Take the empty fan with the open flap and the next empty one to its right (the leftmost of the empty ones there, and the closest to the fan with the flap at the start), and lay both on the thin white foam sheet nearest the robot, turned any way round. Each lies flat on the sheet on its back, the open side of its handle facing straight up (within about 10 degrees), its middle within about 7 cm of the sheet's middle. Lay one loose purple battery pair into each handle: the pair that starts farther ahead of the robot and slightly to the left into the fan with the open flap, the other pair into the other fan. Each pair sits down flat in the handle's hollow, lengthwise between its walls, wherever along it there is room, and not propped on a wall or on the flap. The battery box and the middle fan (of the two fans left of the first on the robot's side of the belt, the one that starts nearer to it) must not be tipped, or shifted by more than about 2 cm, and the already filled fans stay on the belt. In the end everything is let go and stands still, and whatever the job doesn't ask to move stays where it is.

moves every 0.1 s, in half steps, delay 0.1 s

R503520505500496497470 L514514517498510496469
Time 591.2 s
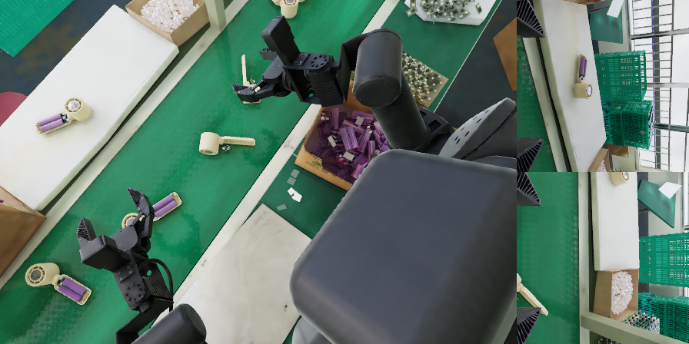C576 R490658356433558547558501582108e593650293 L413661277444529578581499558108e503650163

R507540511499492494470 L529528534496518492469
R517576517502486486475 L549548557493530486474
R522598521503482481489 L567562576491540482488e420498506
R526596516508476475500e570442563 L576564574491540477500e423498514
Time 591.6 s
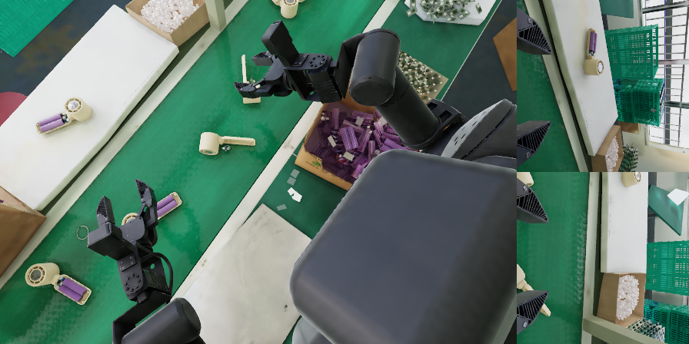C576 R491667359433560542552497586079e601645298 L421668286461535585590494544079e497651164

R523580506512470473500e556438570 L584562565491536474500
R524560502520464470500 L594556562493532471500
R525548498523460467500 L596556559493532471500
R531550503521456465500 L595558561489538475500
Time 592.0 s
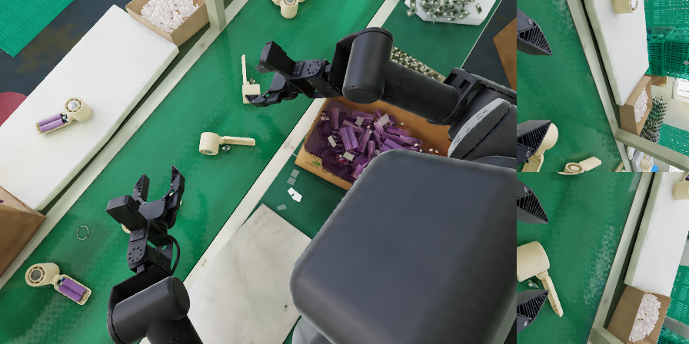C576 R495682360436569534529480594078e612633311 L440682299492546589595477521078e485651170

R542556509518456466500 L592560564486546483500
R542552512513468472500 L570544553489538491500
R534540510508478481500 L548532540492528494500
R516520503503488490500 L525516520495514496500
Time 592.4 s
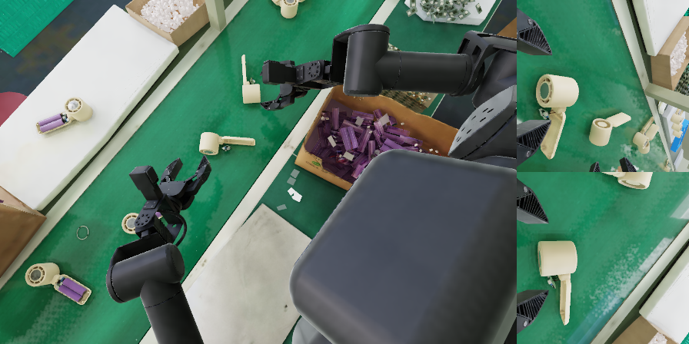C576 R503693362444579526495466594078e615620322 L459693310524552582594465495078e475651181

R507506504 L504504508
hold
hold
hold
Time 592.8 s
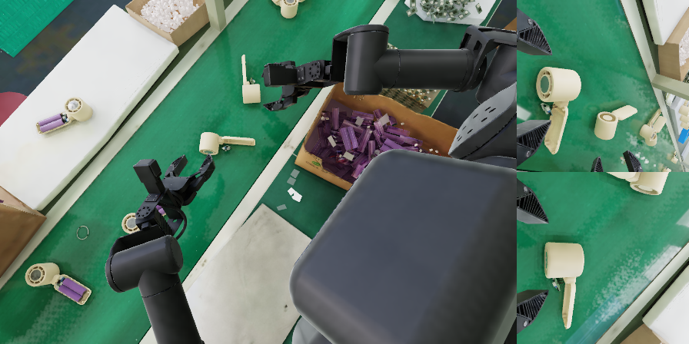C576 R503693362445580525493466594078e615619324 L459694311525553581593465493078e473650184

hold
R495512503 L504510511
R489522507 L507520519
R478536508499502502500 L514532533500502500500
R473546511 L515542541
R472546508 L516540540
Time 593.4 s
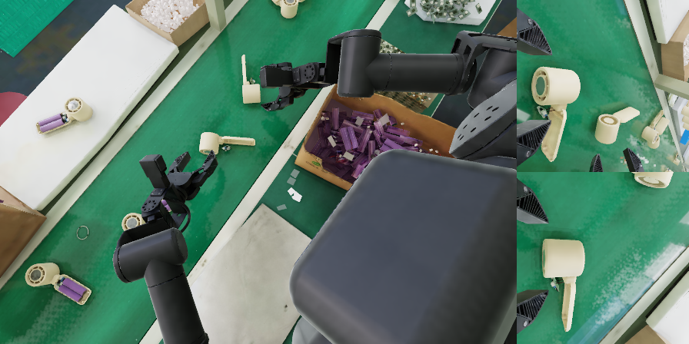C576 R501699364445580526494465593078e612622323 L460699316525553581594466493078e474651187

R474538507 L514536533
R479524506 L509524523e486494520
R485516503 L507518516e483494512
R492508501502500501462 L499510507500502503462
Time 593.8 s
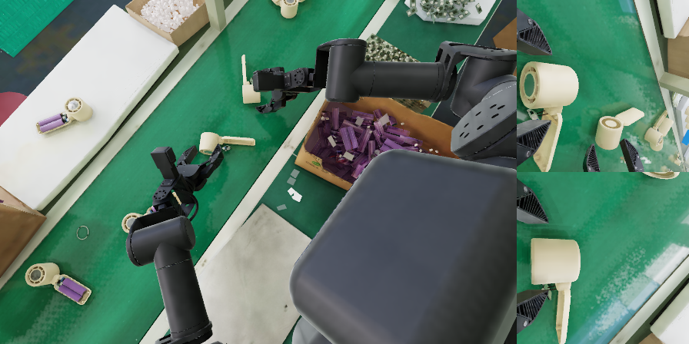C576 R497706366446580526494465594078e607626322 L463705322526553581593465493078e474651193

R494502498502500501462 L500502503500502500462
R497500497500500500470 L500498500500500500471
R497500497499500502485 L500500500500500500485
R497500497499500502485 L500500500500500500485
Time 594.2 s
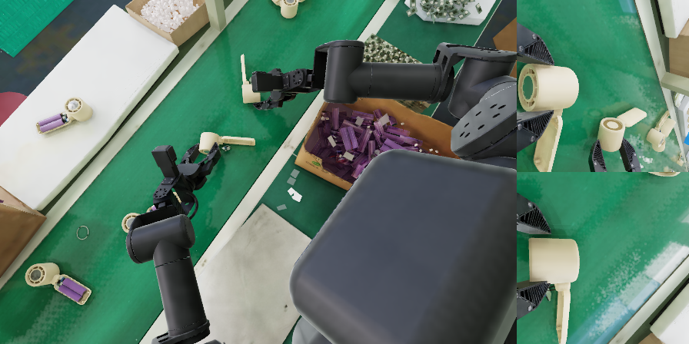C576 R497706366445579527494465593056e606627322 L463706323526553581594466492055e473650194

R497500497500500500485 L500500500501500498485
hold
hold
hold
